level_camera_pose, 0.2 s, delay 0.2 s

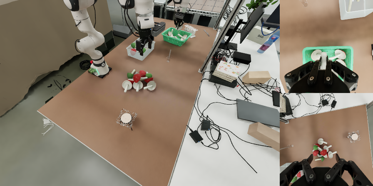R 28 417 636, 5 100 -1, -61 3 -79, 88. L 454 650 1496, -9 100 -1, -75 -6 66, 20. Camera 874, -2 80 59, 100 2 0
R507604409505600499439503421088 L613663624491600499425494566020

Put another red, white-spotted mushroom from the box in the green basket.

L634666628498600500424499565000
